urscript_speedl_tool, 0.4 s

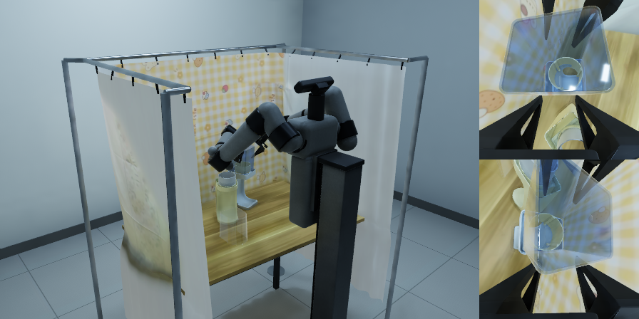R 47 713 2057, -65 73 -20, -73 -52 44, 57. L -23 712 1958, 22 77 60, 83 17 -52, 56. Camera 981, 0 34 94, 100 0 0

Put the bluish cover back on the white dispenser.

speedl(in_tool([0.004, 0.004, -0.004, 0.20, -0.18, 0.04]), a=5) # right
rq_move(96) # right
speedl(in_tool([-0.008, -0.002, 0.003, -0.15, 0.21, -0.11]), a=5) # left
rq_move(96) # left
